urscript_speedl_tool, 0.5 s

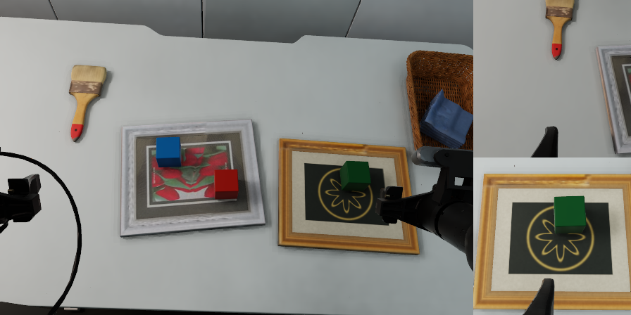R 319 606 214, 2 84 54, 100 1 -5, 86. L -288 531 196, 3 75 66, 100 -6 2, 86. Camera 852, 5 91 42, 100 -6 0

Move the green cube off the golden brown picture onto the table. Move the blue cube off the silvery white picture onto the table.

speedl(in_tool([0.011, -0.020, 0.257, 0.01, -0.60, -0.07]), a=5) # right
rq_move(37) # right
speedl(in_tool([0.054, 0.165, 0.250, 0.03, -0.56, -0.05]), a=5) # left
rq_move(38) # left
